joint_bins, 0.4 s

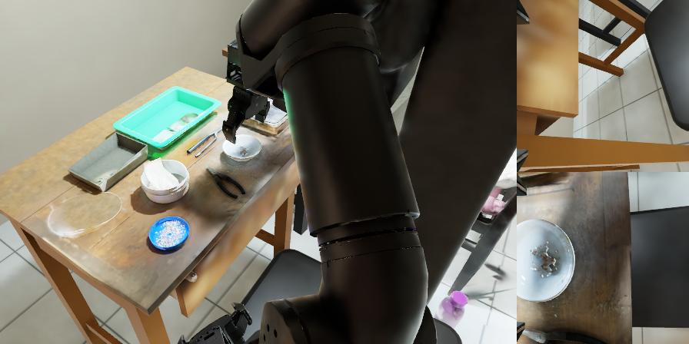R joints -39 -40 77 -114 48 -15 84, 293 -72 63, 7 1 -100, 7 100 2, 107. L joints 50 40 -12 -81 -149 24 22, 126 306 -100, 63 -48 -61, 45 87 -22, 107. Camera -166 576 642, 41 -63 -66, -84 -54 0

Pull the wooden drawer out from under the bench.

124 133 131 135 126 120 128 255 119 126 124 137 117 132 127 255
